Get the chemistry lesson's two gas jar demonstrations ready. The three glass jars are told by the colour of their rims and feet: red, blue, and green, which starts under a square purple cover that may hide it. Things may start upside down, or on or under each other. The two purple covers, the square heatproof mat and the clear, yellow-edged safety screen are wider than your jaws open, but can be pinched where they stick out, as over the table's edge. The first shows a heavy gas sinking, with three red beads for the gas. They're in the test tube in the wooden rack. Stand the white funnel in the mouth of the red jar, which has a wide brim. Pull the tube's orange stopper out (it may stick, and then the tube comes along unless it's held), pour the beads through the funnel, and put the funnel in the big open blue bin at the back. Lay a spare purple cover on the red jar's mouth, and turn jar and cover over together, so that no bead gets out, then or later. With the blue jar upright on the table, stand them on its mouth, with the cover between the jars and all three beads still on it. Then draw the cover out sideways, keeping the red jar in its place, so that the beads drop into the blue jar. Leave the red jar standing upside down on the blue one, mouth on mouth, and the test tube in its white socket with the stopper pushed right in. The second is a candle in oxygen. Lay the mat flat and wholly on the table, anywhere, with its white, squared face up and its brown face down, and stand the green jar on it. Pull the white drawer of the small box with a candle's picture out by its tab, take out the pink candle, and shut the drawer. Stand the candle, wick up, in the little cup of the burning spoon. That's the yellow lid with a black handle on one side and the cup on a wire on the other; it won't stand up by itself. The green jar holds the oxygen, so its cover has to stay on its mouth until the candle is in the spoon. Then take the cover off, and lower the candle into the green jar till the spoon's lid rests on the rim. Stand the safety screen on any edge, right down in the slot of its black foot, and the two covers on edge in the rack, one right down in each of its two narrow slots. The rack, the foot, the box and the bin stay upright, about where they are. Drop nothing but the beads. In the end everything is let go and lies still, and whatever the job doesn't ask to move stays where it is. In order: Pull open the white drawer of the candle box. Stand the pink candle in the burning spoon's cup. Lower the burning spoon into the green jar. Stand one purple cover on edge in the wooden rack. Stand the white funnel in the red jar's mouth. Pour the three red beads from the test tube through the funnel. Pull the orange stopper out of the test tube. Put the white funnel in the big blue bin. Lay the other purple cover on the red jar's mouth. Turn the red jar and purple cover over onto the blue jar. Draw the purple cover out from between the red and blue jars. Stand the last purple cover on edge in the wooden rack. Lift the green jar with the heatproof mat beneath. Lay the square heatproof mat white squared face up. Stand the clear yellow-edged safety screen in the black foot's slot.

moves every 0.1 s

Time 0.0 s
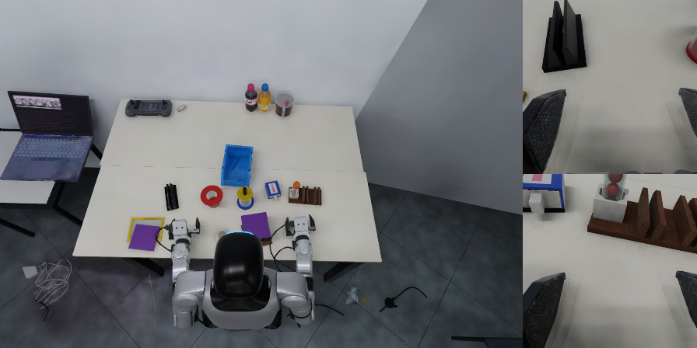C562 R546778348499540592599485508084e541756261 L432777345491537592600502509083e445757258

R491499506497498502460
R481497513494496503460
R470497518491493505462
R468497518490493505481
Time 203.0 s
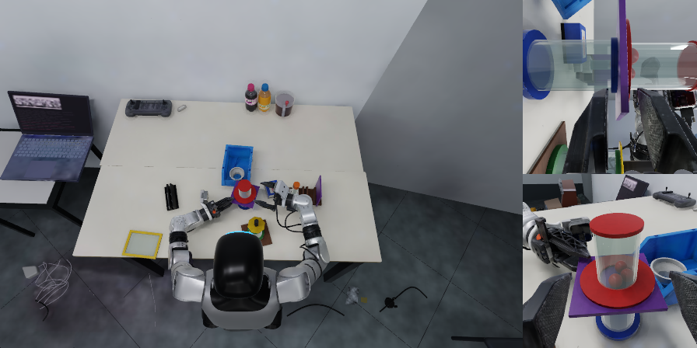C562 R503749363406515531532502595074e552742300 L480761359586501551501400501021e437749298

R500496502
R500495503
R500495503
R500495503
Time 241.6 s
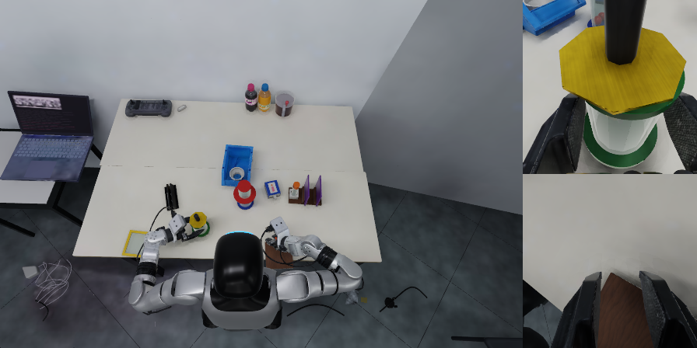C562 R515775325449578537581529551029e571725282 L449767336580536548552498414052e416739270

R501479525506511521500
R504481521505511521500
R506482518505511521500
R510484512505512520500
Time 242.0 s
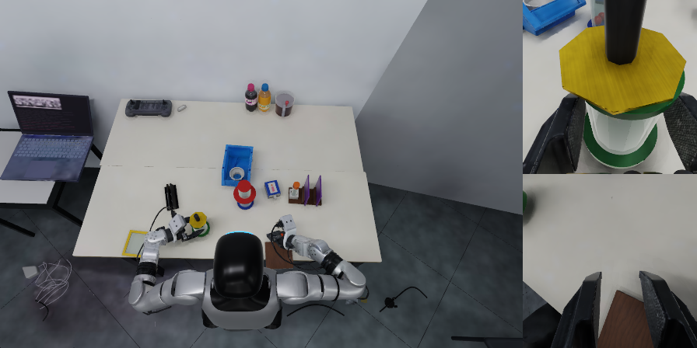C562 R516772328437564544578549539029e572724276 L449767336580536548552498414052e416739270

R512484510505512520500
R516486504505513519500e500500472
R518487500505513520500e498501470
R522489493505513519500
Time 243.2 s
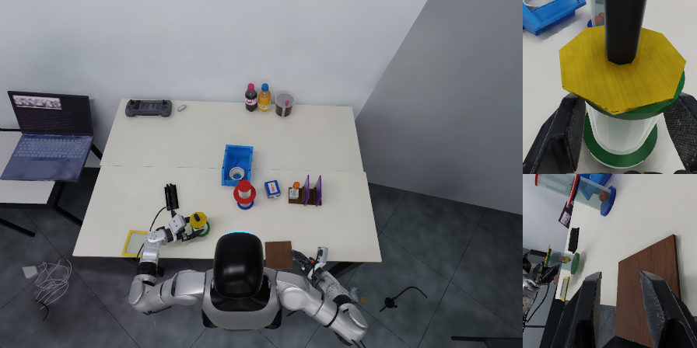C562 R536771311434524572545589512029e567722248 L449767336580536548552498414052e416739270

R523504476499509512500
R521505479498509510500
R521506477498509512500
R522508471497510515500e488510487
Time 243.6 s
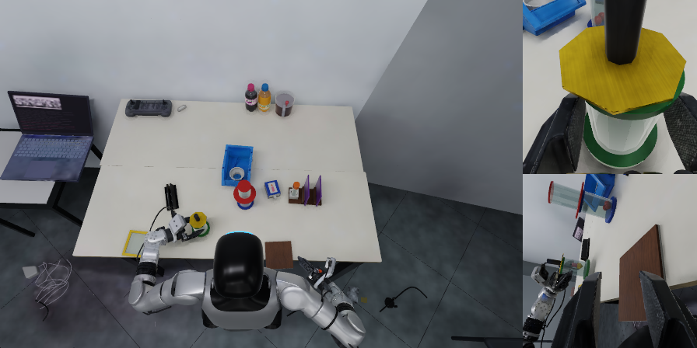C562 R543771304439515578532594507029e565723245 L449767336580536548552498414052e416739270

R518509476497509511500e488511487
R509514478497507512500
R501520477498506514500
R494526477497506516500
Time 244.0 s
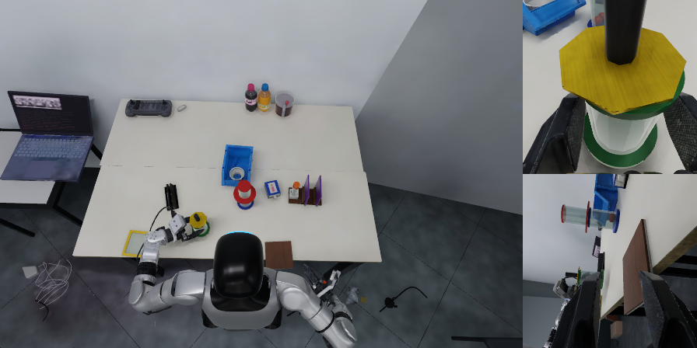C562 R546775298446504584515599505029e560729243 L449767336580536548552498414052e416739270

R488527479495504512500
R486523483495502509500
R487519485496501507500
R491513488497500505500
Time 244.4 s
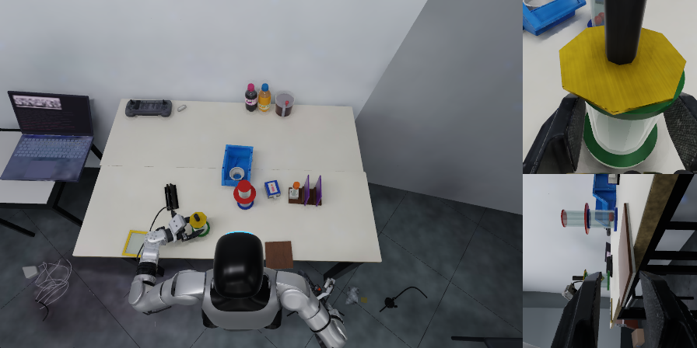C562 R542782295450499586503600503029e557736244 L449767336580536548552498414052e416739270

R492509493497499503500
R492507498
R491506500e493505497
R491506501e493505496
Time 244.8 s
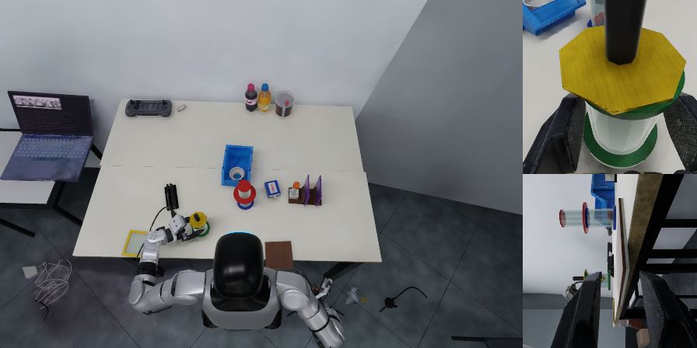C562 R540783296450498587500600502029e555738244 L449767336580536548552498414052e416739270

R491504502
R493504502498499500500
R493504501
R495503499
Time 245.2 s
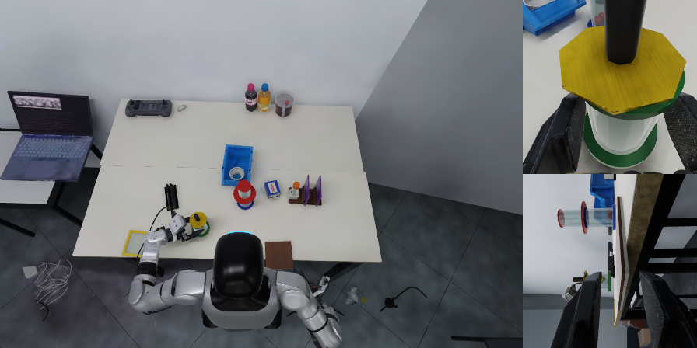C562 R538784297450498586500600502029e554739244 L449767336580536548552498414052e416739270

R497503496
R497503496
R497503495
R497503495
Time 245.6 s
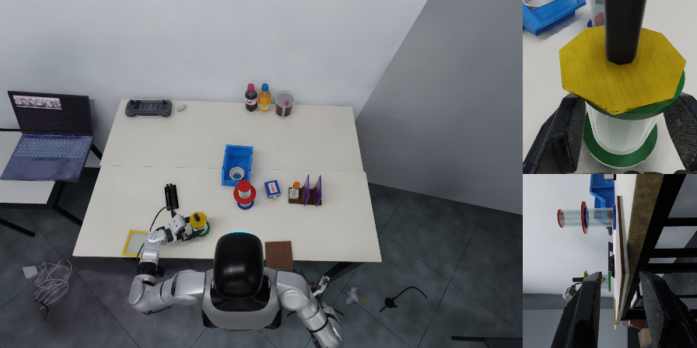C562 R538784297450498586499600502029e554739244 L449767336580536548552498414052e416739270

R498503496
R498502497
R499501498
hold
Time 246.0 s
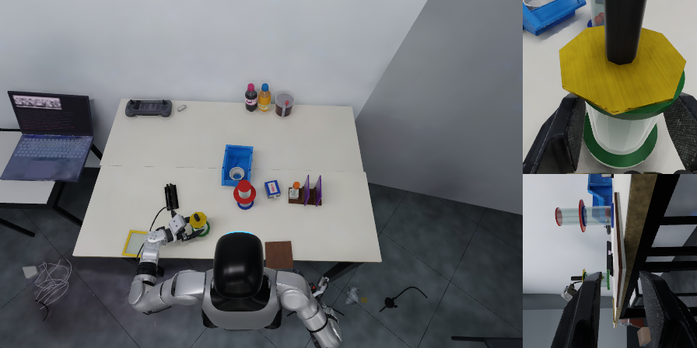C562 R538784297449499586500600501029e554739243 L449767336580536548552498414052e416739270

hold
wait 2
R496501505
R493501509
R492501511
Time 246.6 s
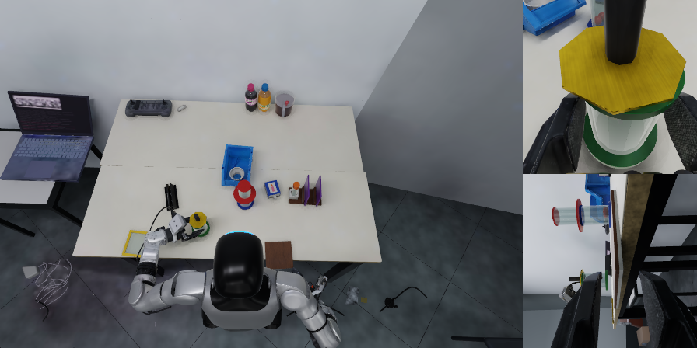C562 R536785298449500586500600500029e553740243 L449767336580536548552498414052e416739270

R494500510
R495499509
R495499509
R496498510
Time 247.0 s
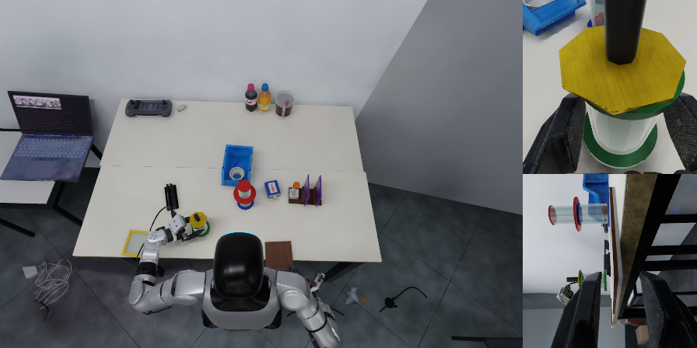C562 R534785300448501586501600499029e553740244 L449767336580536548552498414052e416739270

R496498510
R497498509
R498498507502501501471
R500498505502501501471
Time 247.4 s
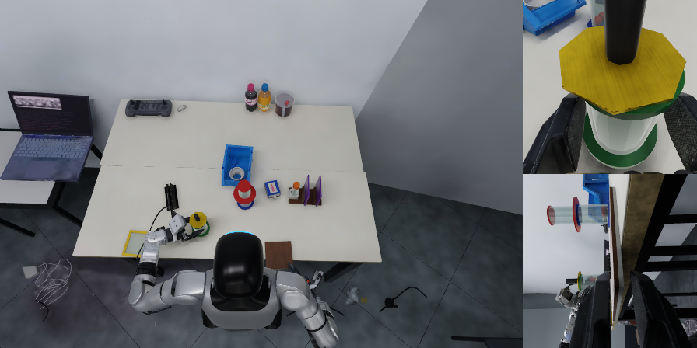C562 R533785302448500586500600500010e552741244 L449767336580536548552498414052e416739270

R501498503501501500485
R501501502499501500495
R501500502500501500495
R501500502500500500495
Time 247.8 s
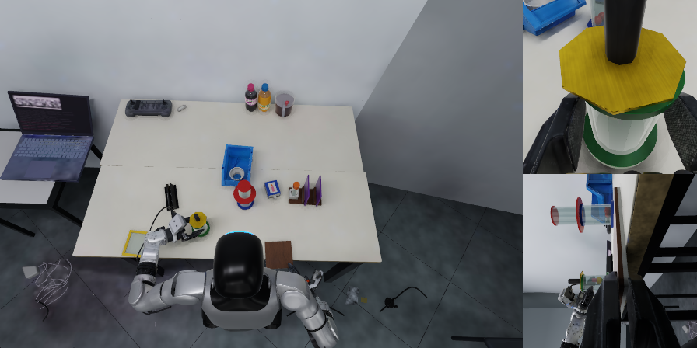C562 R533784302449499586500600501006e552741244 L449767336580536548552498414052e416739270

hold
hold
hold
hold
R501488502500500497494
